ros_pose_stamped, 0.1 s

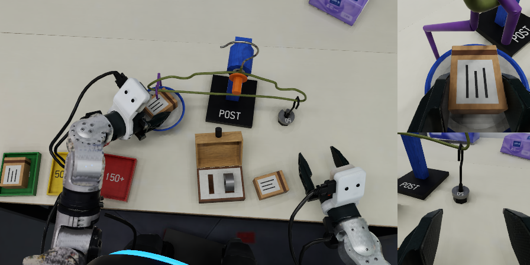R 332 -171 69, 86 45 -21, 46 -89 -1, 59. L 348 150 65, 72 -47 -51, -54 -84 0, 42. Camera 82 -9 712, 34 10 -94, 27 -96 0
right_pose: {position: {x: 0.3320, y: -0.1706, z: 0.0689}, orientation: {x: -0.757, y: -0.185, z: -0.608, w: 0.152}}
right_gripper: {position: 0.0585}
left_pose: {position: {x: 0.3484, y: 0.1497, z: 0.0653}, orientation: {x: 0.835, y: -0.245, z: 0.473, w: 0.141}}
left_gripper: {position: 0.0421}

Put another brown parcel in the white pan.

right_pose: {position: {x: 0.3320, y: -0.1705, z: 0.0689}, orientation: {x: -0.756, y: -0.185, z: -0.609, w: 0.153}}
right_gripper: {position: 0.0590}
left_pose: {position: {x: 0.3486, y: 0.1400, z: 0.0454}, orientation: {x: 0.832, y: -0.246, z: 0.475, w: 0.145}}
left_gripper: {position: 0.0380}
